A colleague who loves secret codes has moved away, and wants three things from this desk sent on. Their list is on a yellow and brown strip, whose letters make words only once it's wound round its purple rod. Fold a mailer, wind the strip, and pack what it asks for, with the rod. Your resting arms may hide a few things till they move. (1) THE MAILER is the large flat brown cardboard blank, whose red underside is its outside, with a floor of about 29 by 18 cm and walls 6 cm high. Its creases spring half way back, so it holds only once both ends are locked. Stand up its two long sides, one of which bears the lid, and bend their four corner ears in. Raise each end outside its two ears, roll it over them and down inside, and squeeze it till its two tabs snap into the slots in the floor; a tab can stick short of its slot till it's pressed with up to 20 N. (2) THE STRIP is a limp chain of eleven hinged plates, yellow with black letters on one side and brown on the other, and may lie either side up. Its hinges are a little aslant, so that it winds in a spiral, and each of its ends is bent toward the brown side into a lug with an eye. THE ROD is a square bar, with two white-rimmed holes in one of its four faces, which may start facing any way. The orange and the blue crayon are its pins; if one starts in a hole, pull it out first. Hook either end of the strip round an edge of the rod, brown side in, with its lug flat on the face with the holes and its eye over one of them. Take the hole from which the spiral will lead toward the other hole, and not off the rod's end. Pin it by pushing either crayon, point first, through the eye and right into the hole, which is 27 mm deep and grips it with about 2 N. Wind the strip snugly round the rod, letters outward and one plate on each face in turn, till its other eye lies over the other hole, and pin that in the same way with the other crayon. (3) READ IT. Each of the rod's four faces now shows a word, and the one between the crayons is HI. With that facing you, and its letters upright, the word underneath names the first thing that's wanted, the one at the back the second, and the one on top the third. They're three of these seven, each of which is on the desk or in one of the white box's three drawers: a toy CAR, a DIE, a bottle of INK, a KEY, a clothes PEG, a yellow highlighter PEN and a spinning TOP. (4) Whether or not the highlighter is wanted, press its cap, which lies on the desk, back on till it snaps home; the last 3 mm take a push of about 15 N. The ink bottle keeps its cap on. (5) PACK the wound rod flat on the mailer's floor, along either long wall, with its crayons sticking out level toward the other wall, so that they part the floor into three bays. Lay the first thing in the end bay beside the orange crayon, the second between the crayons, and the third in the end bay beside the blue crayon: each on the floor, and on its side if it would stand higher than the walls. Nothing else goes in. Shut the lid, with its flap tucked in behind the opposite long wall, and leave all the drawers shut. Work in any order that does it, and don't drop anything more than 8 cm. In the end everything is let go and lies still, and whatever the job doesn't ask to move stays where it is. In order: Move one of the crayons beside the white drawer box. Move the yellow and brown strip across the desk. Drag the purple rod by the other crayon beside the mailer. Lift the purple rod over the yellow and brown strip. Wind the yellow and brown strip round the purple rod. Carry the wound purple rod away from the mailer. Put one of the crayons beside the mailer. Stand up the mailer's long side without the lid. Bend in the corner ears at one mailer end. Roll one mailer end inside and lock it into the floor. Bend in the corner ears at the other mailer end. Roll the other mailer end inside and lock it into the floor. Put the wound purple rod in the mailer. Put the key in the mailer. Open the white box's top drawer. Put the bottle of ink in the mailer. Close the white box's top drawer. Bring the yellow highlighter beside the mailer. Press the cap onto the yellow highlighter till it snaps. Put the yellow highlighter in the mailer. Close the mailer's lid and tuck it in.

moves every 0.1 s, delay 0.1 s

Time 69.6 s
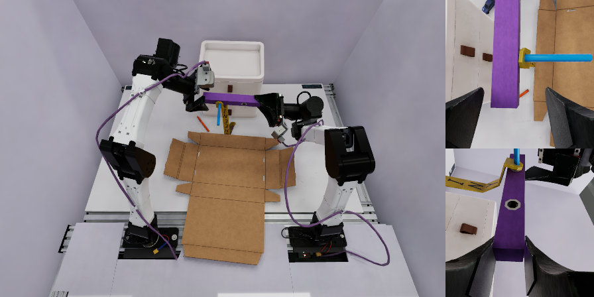C559 R524645387400494500506404474029 L485642386580558517498530405075

R499500496504498500490 L499504501
R499502497 L499504501
R499504498 L499504502
R499506500 L499502502
R499506501488499499490 L499501502
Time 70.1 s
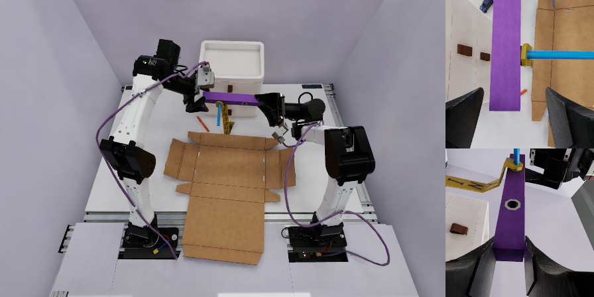C559 R524642386400493499507405469029 L485643386579559516498529404075

R499506503477498499490 L499501502
R499505504454497499490 L499501502504501496500
R499502503436496499490 L500501502507503490500
R499498503422495499490 L503500503518513473500
R499492503416495499490 L505489508530521456500
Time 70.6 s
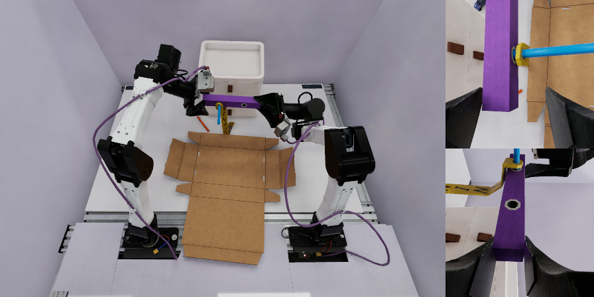C559 R524646386400494499506400508029 L485647384581557514498527404076

R499487501413495499490 L506481512535524454500
R500486502410496499490 L508472512537525458500
R500487501409497499490 L510468509538521471500
R501491501407497499490 L508468503536517482500
R501498502404496499490 L503470500529511490500
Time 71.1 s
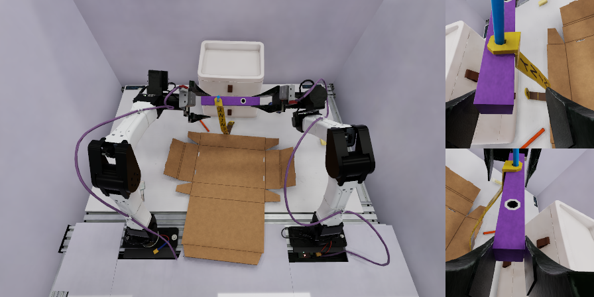C559 R523644387400495497500449586029 L486651387598516508498552414076

R502503504403496499490 L500474500521507494500
R503504504409497499490 L498483499513504496500
R504498503417497499490 L498490500508503497500
R504492502436498500490 L497494500506502498500
R504489502454499500490 L497496500504502498500
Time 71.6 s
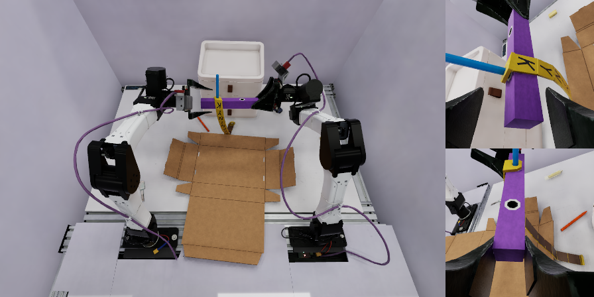C559 R522647387400495497495554584029 L488644387600509504497567426076

R503490502473500500490 L497498500503501499500
R503490503486501500490 L497499500
R503491505494501500490
R503491505
R503491505
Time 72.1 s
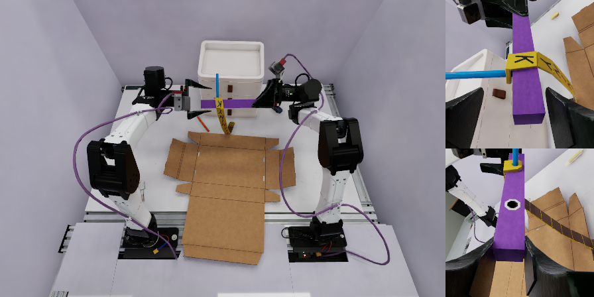C559 R522647387400496497495572569029 L487643388600508503497570428076

R503491505
R503493505
R502495503
R501498502
hold
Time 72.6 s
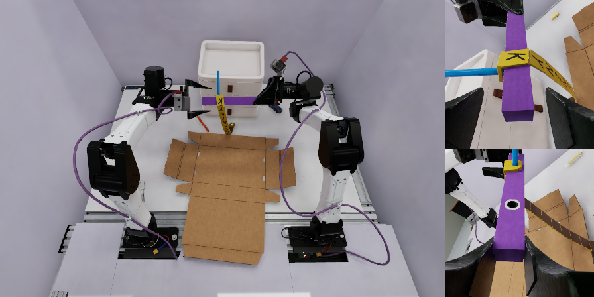C559 R523645388400496498496573569029 L487643388600508503497570429076

hold
hold
hold
hold
hold
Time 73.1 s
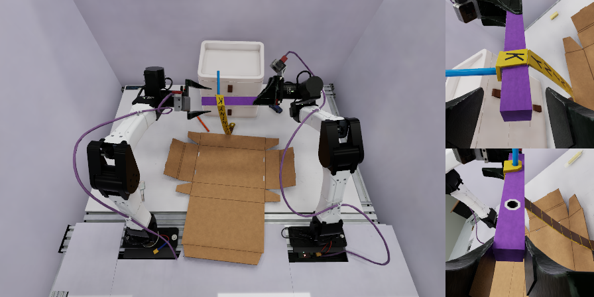C559 R523645388400496498496573568029 L487643387600508503497569428076

hold
L498503502
L496506503
L496505503500500500460
L497505502500500500460
L499504501499501500460
L501504501499501500462
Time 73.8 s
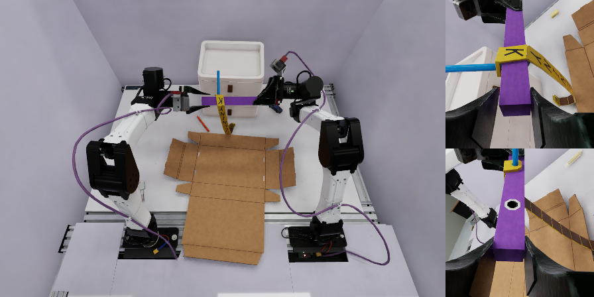C559 R523645388400495498496573568029 L486644388600508504497569428036

L501503501500501500467
L501502502500501500471
L501502502500501500471
L501502502500501499471
L501502502
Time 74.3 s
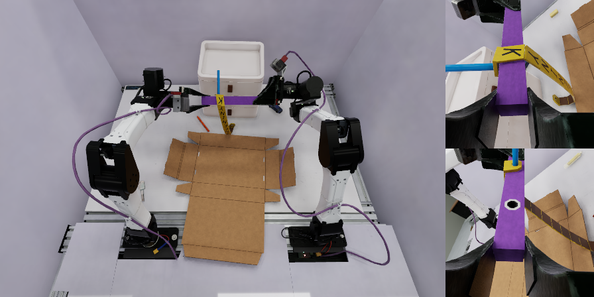C559 R523645388400495499496572569029 L486644387600508503497569428030

L501502502
L501502502
L501502502
L500502501
L500502501
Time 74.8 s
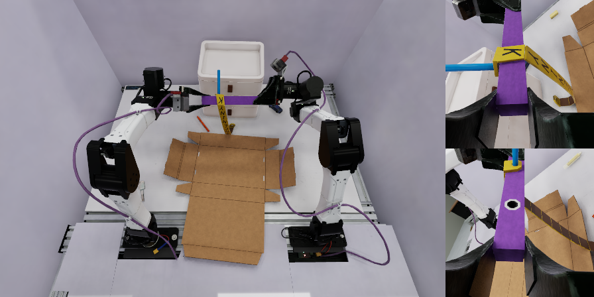C559 R523645388400495499496572569029 L486644388600508503497569428030

R499500499500500500540 L500502501
R499501499500500500540 L500503500
R499501499500500500540 L500502500
R500501499500500500512
R500501499500500500507
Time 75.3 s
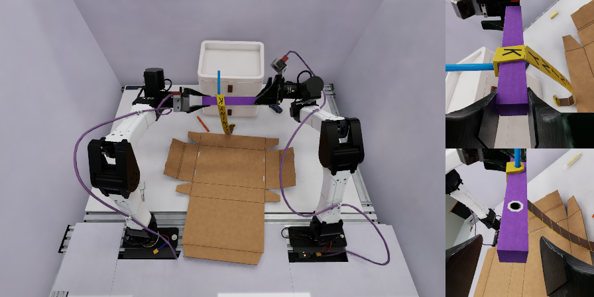C559 R523645388400495499496572569072 L486645388600507502497569428030

hold
hold
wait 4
L500498499489499501490
L500498498479498501490
R500500499510501500500 L501497498456497500490
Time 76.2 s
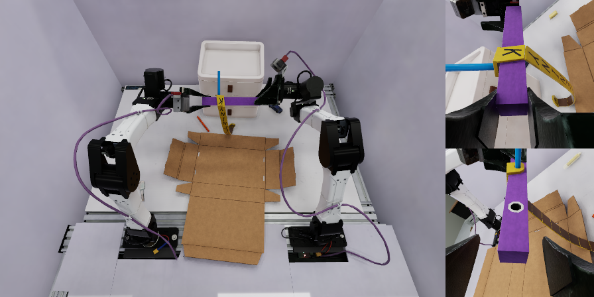C559 R523645388400495499496572569075 L486645387600508502497565424030

R500500500521501500500 L501497498437495500490
R500499500544503501500 L501498499421495500490
R500495499564504501500 L502499499413494500490
R500492498579505501500 L502499499408494500490
R500489500589505501500 L501499497405494500490
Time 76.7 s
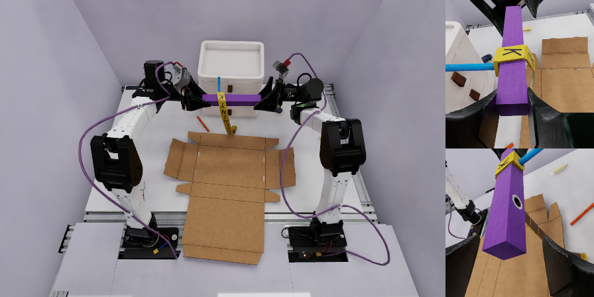C559 R524648388400495499498537593075 L486644387600509501502493400030

R500489503593505502500 L501497498404494500490
R499493505594506501500 L501496500403494500490
R499497505595506501500 L500495501402493500490
R498496504596506501500 L500494502402493500490
R497492503599506501500 L500493502402493500490
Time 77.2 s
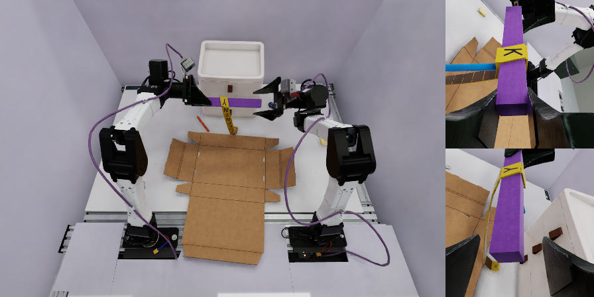C559 R525646388400495500502449586075 L487644385600509499507415448030

R496491502602505501500 L500492503402493499490
R496490501604505502500 L500494504410494499490
R497490500606505502500 L499499504416494499490
R497492500598505502500 L499496505434495499490
R497501501587505501500 L499492504453496499490
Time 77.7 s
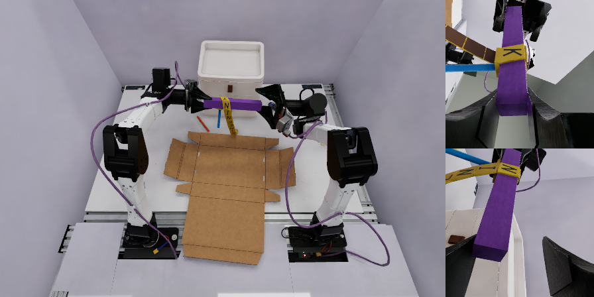C559 R524643387400494498506400498075 L487644386600507498507412547030

R498502501568504501500 L500490502473498499490
R498501501550503501500 L500488500487499499490
R498503502530502501500 L500487499496500500490
R497505504516501501500 L500488498
R497505505508501501500 L500489497
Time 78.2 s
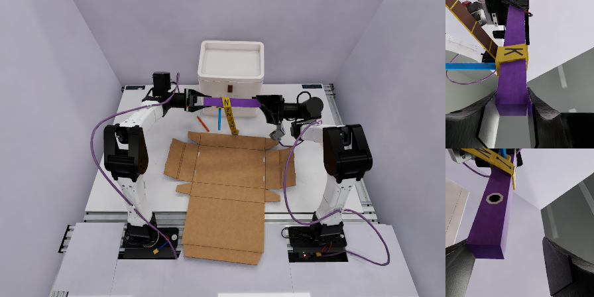C559 R524643386400495498506426433075 L487644387600506499505434575030

R497504505504501501500 L500488498503500499490
R497504505 L500489498504500499490
R497505506 L500490498505500499490
R497505505 L500493497504500500490
R498503504 L500497498
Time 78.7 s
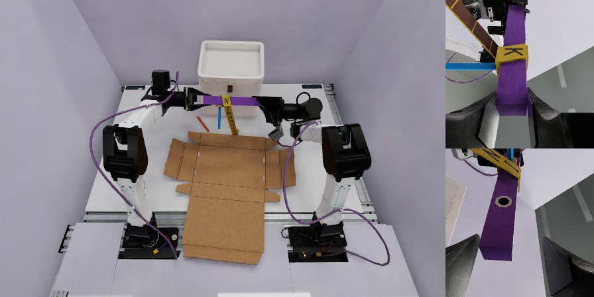C559 R524644386400494499505428430075 L487642387600506499505432573030

R499499502
R500496500 L501503500
R500497500 L500503500
L500502500
L500502501
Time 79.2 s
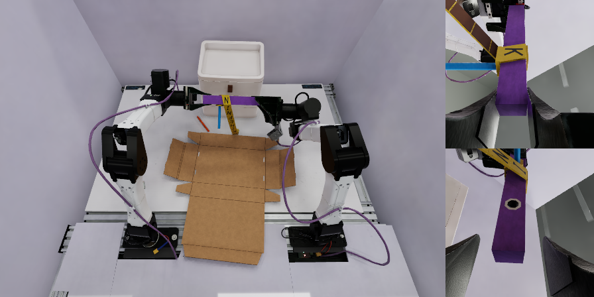C559 R524644387400494499505429430075 L487641387600506499505431572030

hold
hold
hold
hold
hold
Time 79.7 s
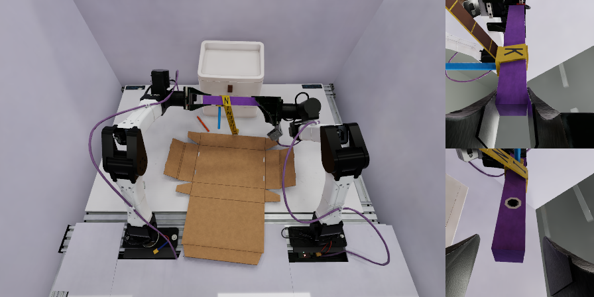C559 R524644387400494499505429430075 L487641387600506499505431572030

L501502501
L501503501
L500503501
L500503501
L500503501
L500502501
L500502501
R500500499499500500460 L500502501
R500500500499500500460 L500502501
R500500500499500500460 L500502501
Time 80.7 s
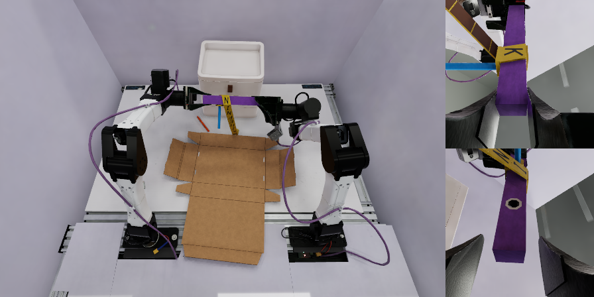C559 R524644387400494499505429430052 L487641387600506499505431572030

R500500500499500500462 L500502501
R500500500499500499467 L500502501
R500500499499500499471 L500502500
R500500499499500500471
R500500499500500500471 L501502500
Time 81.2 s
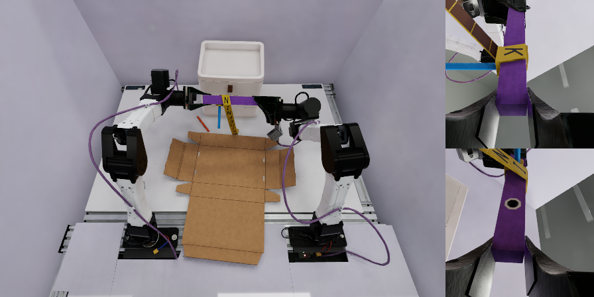C559 R524644387400494499505429430030 L487641387600506499505431572030

L501502500
L501502500
L501502500
L501502500
L501502500
L501502500
L501502500500500500540
L500502500500500500540
L500502500499500500540
L500503500498500500511
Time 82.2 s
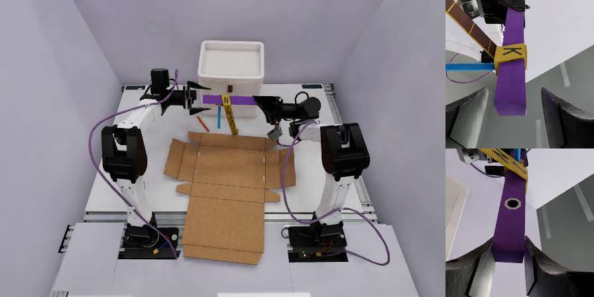C559 R524644387400494499505428431030 L487641387600506499505429571067

L500503499497500500507
L500503500
hold
hold
hold
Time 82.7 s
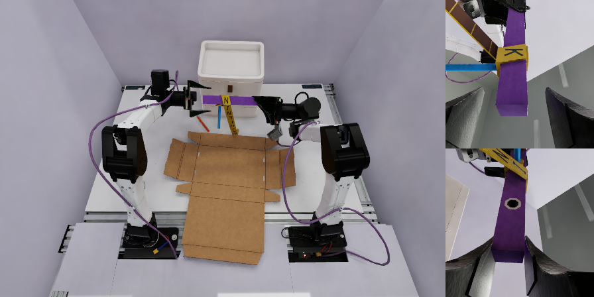C559 R524644387400494499505428431030 L487641387600506499505431572075

hold
hold
R500499500491499500490
R500499500480498500490
R500499500457497499490 L500500500511501500500
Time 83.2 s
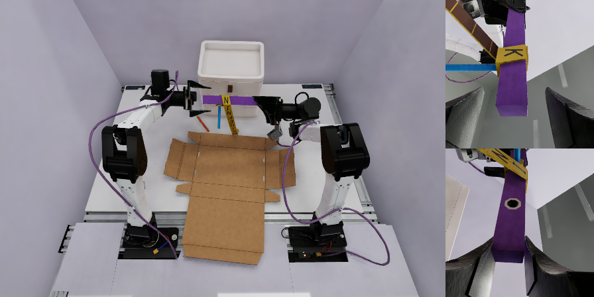C559 R524644387400494499505426433030 L487641387600506499505431573075

R500499499438496499490 L500500500521501500500
R500497498423495499490 L500499500544503500500
R500496498414494499490 L500496500565504500500
R500501500408494499490 L500493500582505501500
R500504502405494499490 L500494498589506501500
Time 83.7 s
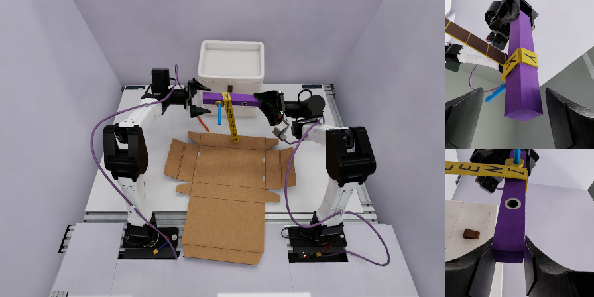C559 R524644387400493499507400506029 L487642387600506499506407536075

R501500502403494499490 L499497498591506501500
R501496501402493499490 L499500499593506501500
R502496500400493499490 L499501499596506501500
R502499500397493499490 L499496499599506501500
R502505502392493498490 L500489498603506501500
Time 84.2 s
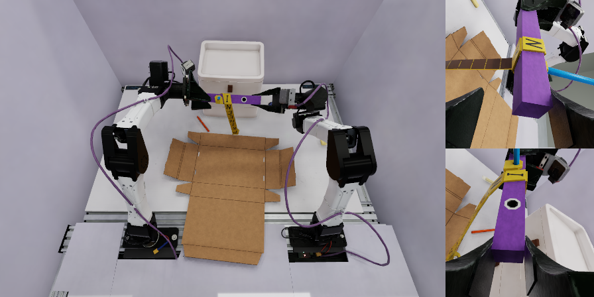C559 R522642387400493498502447585030 L486647388600508499507417445076

R503506504389494498490 L500484496606506500500
R504503504395495498490 L500485495608506500500
R505503504401495498490 L499486498609505500500
R505503505418496498490 L499485501603505500500
R506503505436497499490 L499484502597504500500
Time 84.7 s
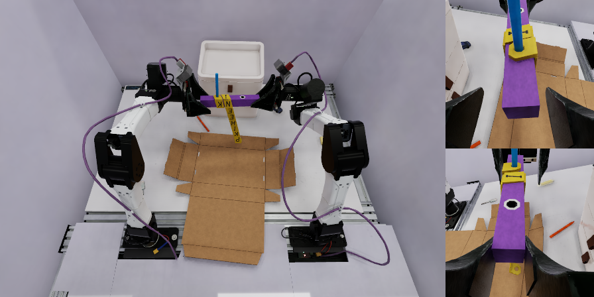C559 R521644387400494498495543590029 L486648386600508500500502400076

R506502505459499499490 L499481503579503500500
R507500506477500499490 L499481502561502500500
R507498507489501499490 L499480502540500500500
R506499507494501499490 L499483500525499500500
R506499508497501500490 L499485498515499501500
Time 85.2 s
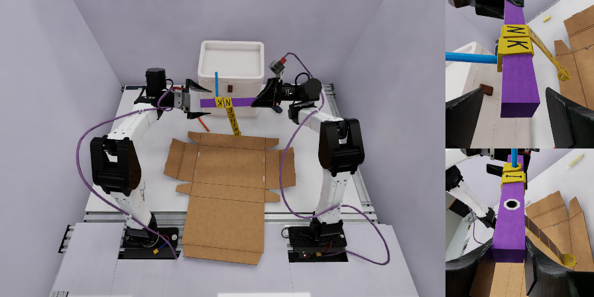C559 R521645386400495498495571570029 L487648388600507501497562421076

R506499507 L498484498511498501500
R506499507 L498484497508498501500
R504502505 L498484497506498501500
R501504503 L499486496504498501500
R499503500 L499490498
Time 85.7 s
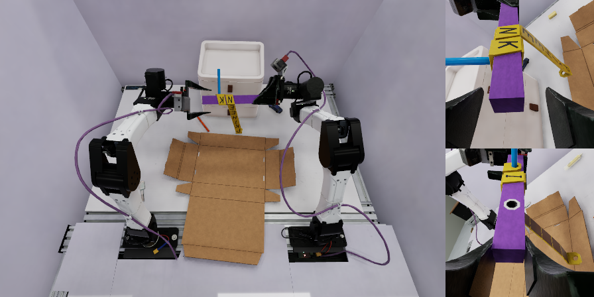C559 R523645388400494500496573569029 L486645388600507503497568427076

L499495500
hold
L500501502
L500502501
L501502501
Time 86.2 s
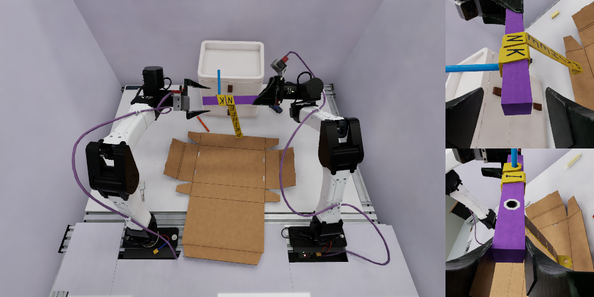C559 R523645388400495499496572569029 L486643387600508504497569428076

L500502501
L500502501
L500502501
L501502501
hold
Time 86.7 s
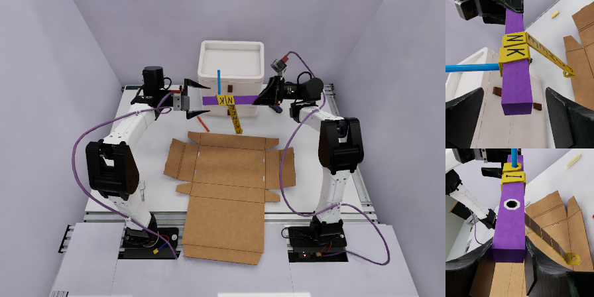C559 R523645388400495499496572569029 L486643388600508504497569428076

L500502501
L500502501
L500502501
L500502501
L500502501
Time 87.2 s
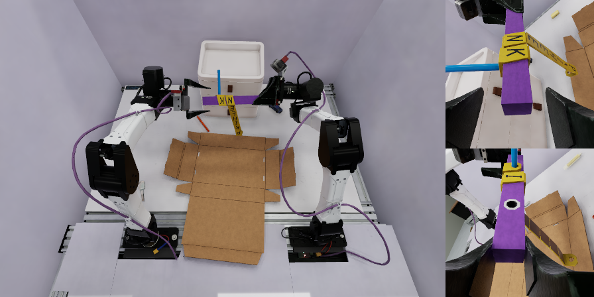C559 R523645388400495499496572569029 L486643387600508504497569428076

L500502501
hold
hold
hold
hold
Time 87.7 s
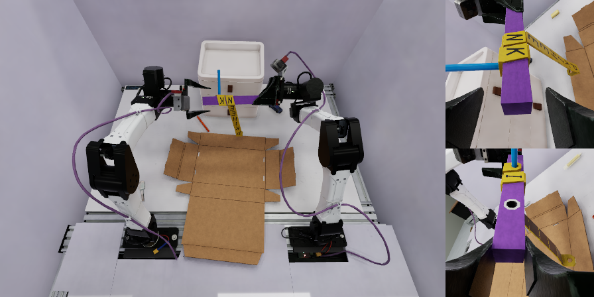C559 R523645388400495499496572569029 L486643388600508504497569428076

hold
hold
hold
L502502500
L503505501
L502505502500501500460
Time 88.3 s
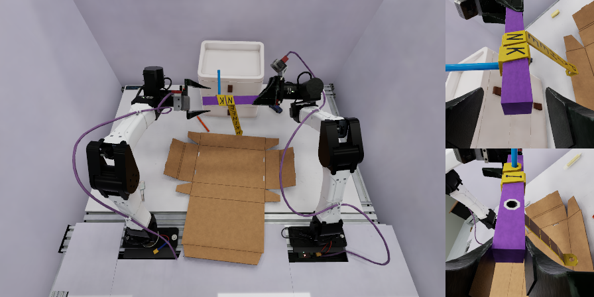C559 R523645388400495499496572569029 L486643388600508504497569428076

L502506501499500500460
L500505500499500500460
L500502499499500500462
L500502499500500500466
L500502499500500500470
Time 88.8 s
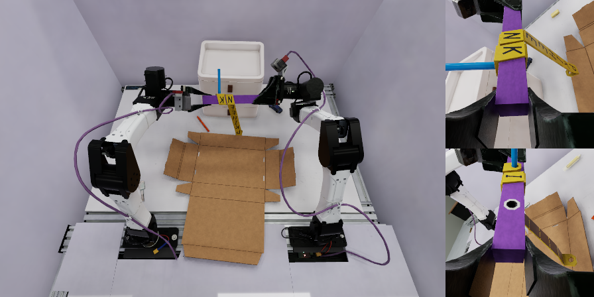C559 R523645388400494500496572570029 L487644389600508503497569428031

L500502499500500500470
L500502499500500500470
L500502499
L500502499
hold
hold
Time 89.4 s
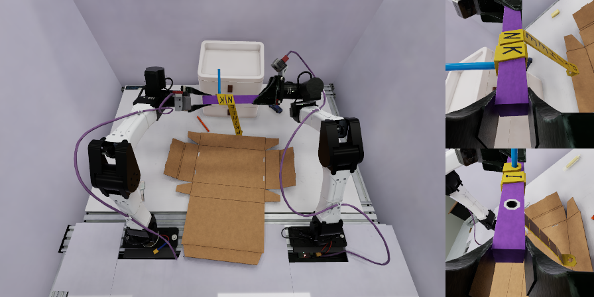C559 R523645388400494500496571570029 L487644389600508503497569428031

hold
hold
R500500499499500499540
R500501499499500499540
R500500499499500500540
R500498499501500500512 L500497499
